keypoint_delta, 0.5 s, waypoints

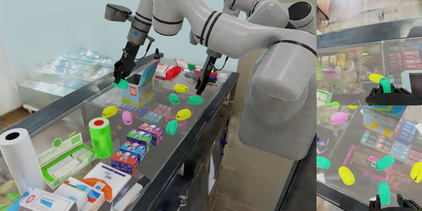R 154 401 795, -27 96 2, 6 0 100, 41. L -130 334 729, -40 91 -2, 48 23 85, 21. Camera 463, 0 51 86, 100 0 0

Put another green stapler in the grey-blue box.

R500500500499500495501500504 L506497514494498490504502508
